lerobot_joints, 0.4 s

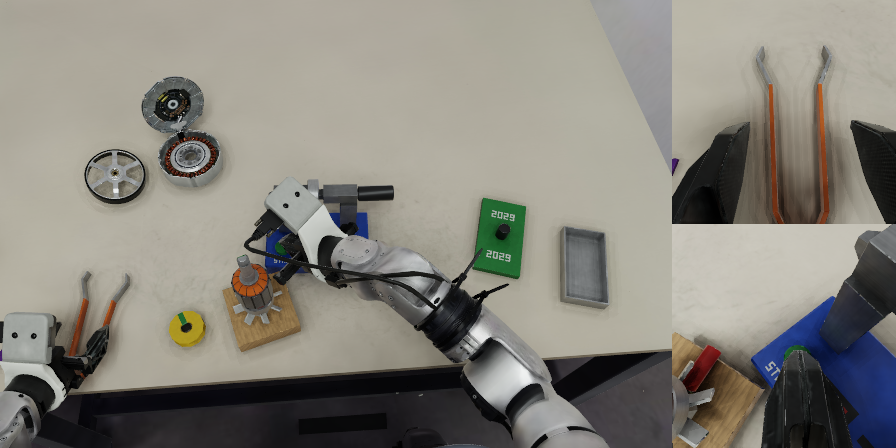R joints -47 -14 29 15 36 53 -2, 400 12 56, 64 48 -60, 60 -80 0, 0. L joints -28 73 -53 23 -74 0 -17, 352 289 37, 80 -27 -54, -32 -95 0, 58. Camera 60 31 687, 48 -12 -87, -25 -97 0
{"right_j1.pos": -47.2, "right_j2.pos": -14.0, "right_j3.pos": 29.2, "right_j4.pos": 14.7, "right_j5.pos": 36.0, "right_j6.pos": 52.6, "right_j7.pos": -1.6, "right_grip.pos": 0, "left_j1.pos": -27.6, "left_j2.pos": 73.2, "left_j3.pos": -52.8, "left_j4.pos": 23.2, "left_j5.pos": -74.3, "left_j6.pos": -0.5, "left_j7.pos": -17.5, "left_grip.pos": 71}

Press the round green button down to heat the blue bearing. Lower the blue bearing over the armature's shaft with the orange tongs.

{"right_j1.pos": -46.4, "right_j2.pos": -13.6, "right_j3.pos": 29.9, "right_j4.pos": 16.4, "right_j5.pos": 34.9, "right_j6.pos": 50.2, "right_j7.pos": -0.8, "right_grip.pos": 0, "left_j1.pos": -28.7, "left_j2.pos": 70.2, "left_j3.pos": -53.4, "left_j4.pos": 27.0, "left_j5.pos": -73.0, "left_j6.pos": -0.8, "left_j7.pos": -18.5, "left_grip.pos": 71}
